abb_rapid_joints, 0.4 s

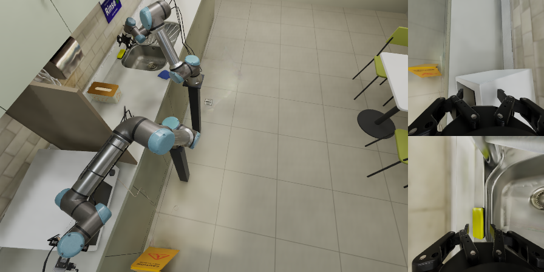R joints 59 -59 103 -162 -73 -118, 714 -497 82, 53 1 -85, -85 -1 -53, 58. L joints 161 -57 66 -115 -117 156, 241 1049 274, 51 10 -85, 86 0 52, 88. Camera -353 928 1293, 10 -47 -87, -98 -21 0
T_ROB_R: MoveAbsJ [58.5,-59.0,103.0,-162.0,-73.2,-118.0], vmax, fine, tool0;
T_ROB_R: g_MoveTo 58.3;
T_ROB_L: MoveAbsJ [161.2,-57.3,65.6,-115.1,-117.1,155.6], vmax, fine, tool0;
T_ROB_L: g_MoveTo 87.6;

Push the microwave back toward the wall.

T_ROB_R: g_MoveTo 58.2;
T_ROB_L: MoveAbsJ [163.1,-58.9,67.2,-114.3,-117.6,157.5], vmax, fine, tool0;
